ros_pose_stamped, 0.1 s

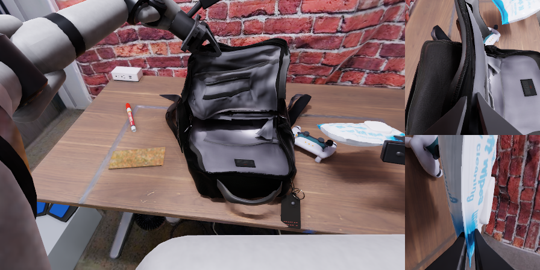R 390 -409 199, 87 -3 -50, 50 0 87, 7. L 605 21 320, -2 -81 -59, -100 5 -3, 10. Base. Camera 64 61 548, 70 0 -71, 0 -100 0
right_pose: {position: {x: 0.3898, y: -0.4094, z: 0.1986}, orientation: {x: 0.618, y: 0.606, z: 0.346, w: 0.362}}
right_gripper: {position: 0.0072}
left_pose: {position: {x: 0.6046, y: 0.0209, z: 0.3201}, orientation: {x: 0.610, y: -0.649, z: 0.324, w: 0.320}}
left_gripper: {position: 0.0097}
base: {forward: 0.0000, left: 0.0000, turn_left: 0.000}

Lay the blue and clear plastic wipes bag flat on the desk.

right_pose: {position: {x: 0.3885, y: -0.4271, z: 0.1949}, orientation: {x: 0.626, y: 0.602, z: 0.345, w: 0.357}}
right_gripper: {position: 0.0000}
left_pose: {position: {x: 0.6047, y: 0.0211, z: 0.3200}, orientation: {x: 0.610, y: -0.649, z: 0.324, w: 0.319}}
left_gripper: {position: 0.0074}
base: {forward: -0.0001, left: 0.0000, turn_left: 0.000}
